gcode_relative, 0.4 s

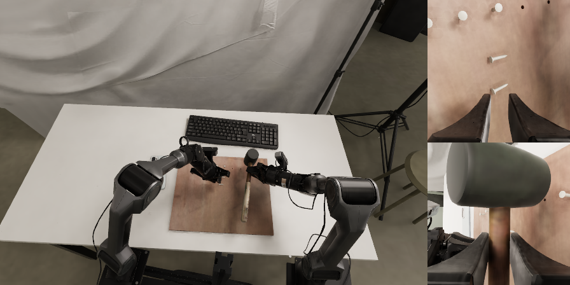R 340 -121 99, 43 78 -46, -2 -50 -87, 19. L 318 13 52, 0 -41 -91, -24 -89 40, 16. Camera -104 15 946, 56 2 -83, 5 -100 1

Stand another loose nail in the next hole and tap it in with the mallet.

T1 G91 G1 X0.1 Y-0.1 Z0.4 A0.0 B0.0 C0.0 S0.0
T2 G91 G1 X-0.4 Y1.7 Z-7.1 A1.7 B14.3 C21.3 S15.9
